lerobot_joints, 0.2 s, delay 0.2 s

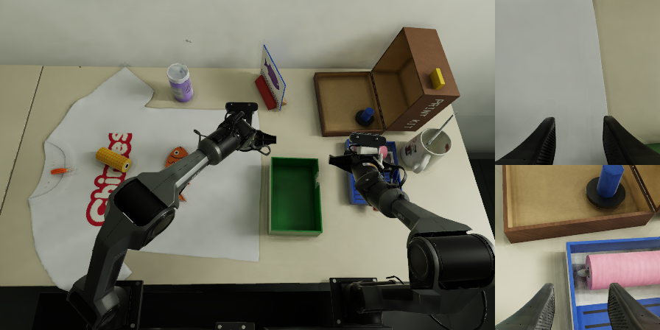R joints 3 89 -33 52 -15 -45, 369 -338 82, 70 -19 -69, -18 -98 8, 41. L joints -42 127 -104 9 48 -43, 412 -33 76, 36 -13 -92, -9 -99 11, 37. Camera 2 -1 874, 39 -3 -92, -2 -100 3
{"right_j1.pos": 2.5, "right_j2.pos": 88.7, "right_j3.pos": -33.4, "right_j4.pos": 51.8, "right_j5.pos": -15.1, "right_j6.pos": -45.0, "right_grip.pos": 41, "left_j1.pos": -41.8, "left_j2.pos": 127.3, "left_j3.pos": -104.0, "left_j4.pos": 8.5, "left_j5.pos": 48.3, "left_j6.pos": -42.5, "left_grip.pos": 37}

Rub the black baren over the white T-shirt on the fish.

{"right_j1.pos": 1.8, "right_j2.pos": 101.2, "right_j3.pos": -45.7, "right_j4.pos": 50.1, "right_j5.pos": -24.4, "right_j6.pos": -36.2, "right_grip.pos": 42, "left_j1.pos": -43.4, "left_j2.pos": 135.4, "left_j3.pos": -118.2, "left_j4.pos": 8.3, "left_j5.pos": 54.3, "left_j6.pos": -43.9, "left_grip.pos": 36}
